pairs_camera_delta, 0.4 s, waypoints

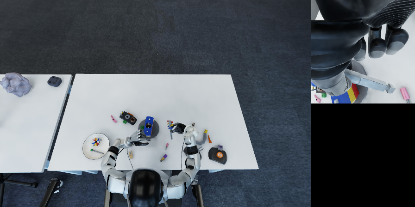R 99 174 1015, -99 8 12, 8 -41 91, 13, tips -41 79 127, -39 106 126, -32 75 77, -47 78 73, -57 81 60. L -44 230 939, 93 37 -4, 26 -71 -65, 29, tips 13 75 132, 11 118 130, 14 81 76, 29 84 75, 42 84 66. Camera 1121, 2 -48 -88

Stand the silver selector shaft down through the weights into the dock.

R: position x=-39 y=+30 z=-38 rotation rx=-17.7 ry=-19.5 rz=+24.5 grip=-13 thumb thumb_x=+0 thumb_y=+0 thumb_z=+0 | L: position x=+16 y=+27 z=-6 rotation rx=-1.6 ry=+1.0 rz=+4.0 grip=-2
